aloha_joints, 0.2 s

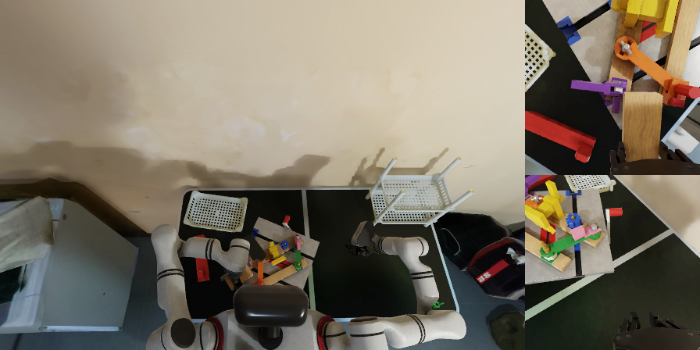R joints 10 70 -88 -91 -98 -79 -232, 343 -334 152, 30 32 -90, 84 -53 9, 21. L joints -72 -87 134 112 95 100 136, 197 136 163, -6 15 -99, -81 -59 -4, 52. Camera -12 21 1329, 50 0 -87, 0 -100 0
[-1.263, -1.510, 2.345, 1.958, 1.661, 1.747, 2.370, 0.82, 0.169, 1.220, -1.533, -1.592, -1.716, -1.378, -4.042, 0.33]

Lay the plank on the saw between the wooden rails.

[-1.256, -1.552, 2.386, 1.918, 1.691, 1.725, 2.503, 0.17, 0.169, 1.220, -1.533, -1.592, -1.716, -1.378, -4.042, 0.34]
